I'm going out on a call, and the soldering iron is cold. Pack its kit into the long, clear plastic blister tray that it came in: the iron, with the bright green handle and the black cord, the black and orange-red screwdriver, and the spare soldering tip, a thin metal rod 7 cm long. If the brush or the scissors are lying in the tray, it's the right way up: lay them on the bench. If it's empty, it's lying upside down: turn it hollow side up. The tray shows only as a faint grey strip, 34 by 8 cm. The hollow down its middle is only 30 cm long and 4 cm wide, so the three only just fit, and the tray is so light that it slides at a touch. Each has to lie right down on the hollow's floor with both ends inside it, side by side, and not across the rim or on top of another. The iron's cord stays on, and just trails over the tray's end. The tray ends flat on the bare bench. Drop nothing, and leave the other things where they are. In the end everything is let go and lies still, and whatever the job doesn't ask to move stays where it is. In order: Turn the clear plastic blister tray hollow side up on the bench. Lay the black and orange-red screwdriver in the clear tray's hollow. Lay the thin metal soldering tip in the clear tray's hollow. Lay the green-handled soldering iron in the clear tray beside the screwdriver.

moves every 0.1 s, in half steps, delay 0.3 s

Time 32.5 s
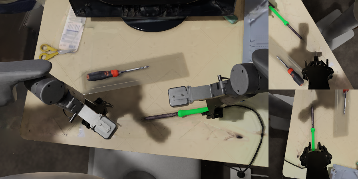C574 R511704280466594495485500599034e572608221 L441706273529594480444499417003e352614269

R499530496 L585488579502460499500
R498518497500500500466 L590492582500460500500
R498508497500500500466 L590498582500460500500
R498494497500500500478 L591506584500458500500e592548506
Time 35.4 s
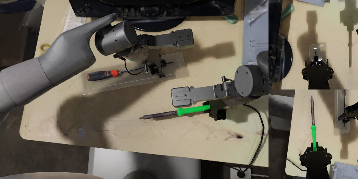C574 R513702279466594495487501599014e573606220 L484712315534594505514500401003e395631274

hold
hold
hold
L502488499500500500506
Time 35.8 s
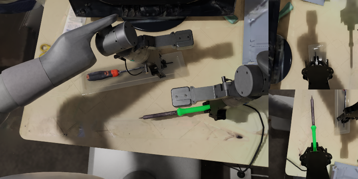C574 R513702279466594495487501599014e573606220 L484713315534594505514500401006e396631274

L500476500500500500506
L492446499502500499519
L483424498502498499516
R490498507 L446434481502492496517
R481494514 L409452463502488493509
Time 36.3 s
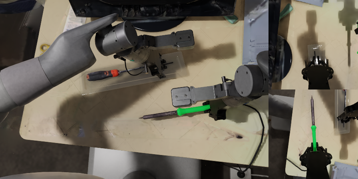C574 R513702279466594495487501599014e573606220 L483710314534594504513500401014e393631274

R457490535 L387470453501486492512
R439486551502498499490 L390470450501486492508
R413488568 L389470449501486492512
R402492576503496500490 L389470449501486492508
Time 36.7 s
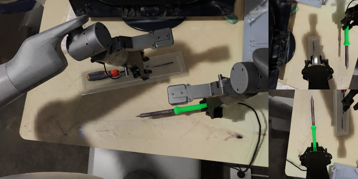C574 R510702281466594494487501599014e571609222 L470698310536593508519501402033e377631270

R396500581 L387470450502486493512
R397506583 L390470450502486493508
R410512570501496502490e435518587 L402474456501486494510
R423516561e441504577 L414478462501488494506
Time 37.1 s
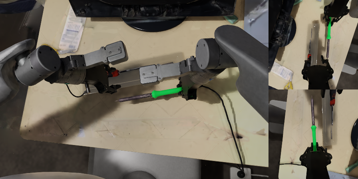C574 R493700294467594494486501599014e562619235 L448692300540591513529501404047e353632253

R454512545 L441486475502492496505e445444451
R469508529 L460494483e463454475
R487506512 L481496492
R496504505 L493498498
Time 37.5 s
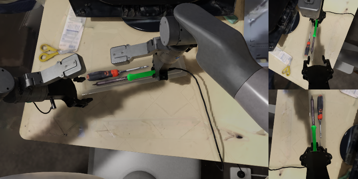C574 R476703307466594494484500599014e550625250 L429686292543588518537500407057e337624237

L500498500
Re502492506
Re502492506
R504500502
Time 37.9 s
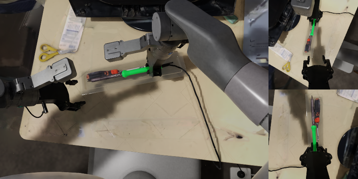C574 R473703309466594494484500599014e547625254 L426686290543588518538500408058e333619234

hold
hold
hold
hold
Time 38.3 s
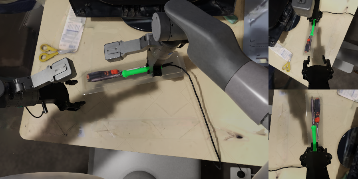C574 R473704310466594494484500599014e547624254 L426686290543588518538500408058e333619234

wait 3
R501510502
R504520505500498500490
R501526502
R499530498
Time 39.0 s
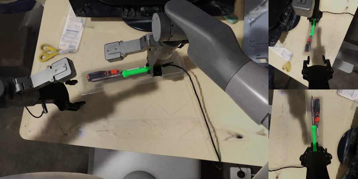C574 R473704310466594495484500599014e547624254 L426686290543588518538501408058e333619234

R500528497e496496508
R500526497e497492510
R503514500500498497514
R500506500502498499510
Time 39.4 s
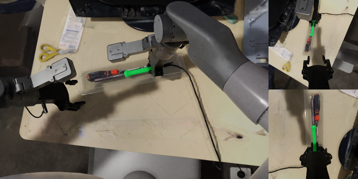C574 R473709310466594494483500599014e546625254 L426686290543588518538501408058e333619234

R497500500500498500508
hold
hold
hold
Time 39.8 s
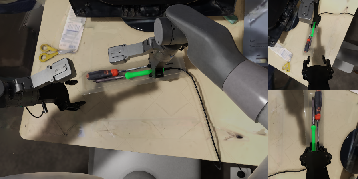C574 R474711311467594495483499598023e546624256 L426686290543588518538501408058e333619234

hold
R500490497
R502476499
R512446503500500503500
R522422509501502504500
R559418518500504513520
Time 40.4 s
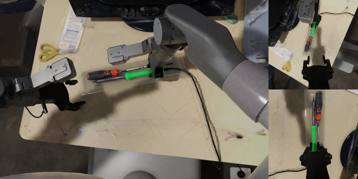C574 R473710310467594494482500598023e546624255 L426686290543588518538501408058e333619234

R588422521497504520520
R601436524498508517526e559446468
R587444522499506516516e545450476
R563462517499504508513
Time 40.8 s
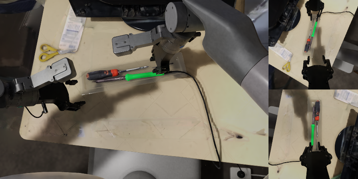C574 R481696311460591492482500598035e553618253 L426686290543588518538501408058e333619234

R540476510499504506506
R514486505
R508496501
hold
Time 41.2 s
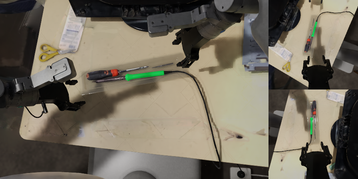C574 R495686314451587492485500599058e561610248 L426686290543588518538501408058e333619234

hold
hold
hold
hold
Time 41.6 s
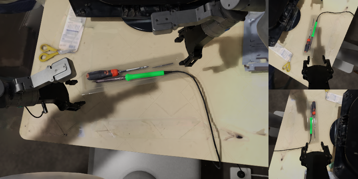C574 R497685315451587493485500599059e562610248 L426686290543588518538501408058e333619234

hold
hold
hold
hold
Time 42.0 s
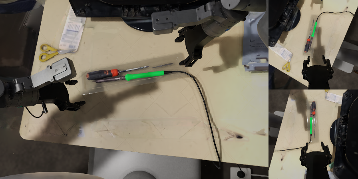C574 R497685315450587493486500599059e562610248 L426686290543588518538501408058e333619234

hold
hold
hold
hold
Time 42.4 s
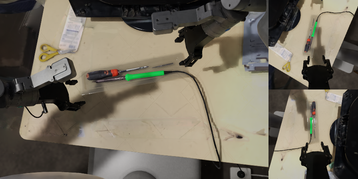C574 R497685315450587493486500599059e562610248 L426686290543588518538501408058e333619234

done
